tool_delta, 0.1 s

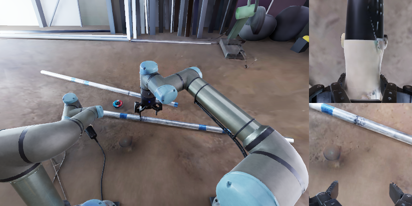R -34 628 470, -3 100 -3, 99 4 15, 87. L -548 897 599, -13 99 10, -72 -3 -69, 59. Camera 971, 0 74 67, 100 0 0

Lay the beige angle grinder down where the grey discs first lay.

R500500500500500500501 L504499516500500500459
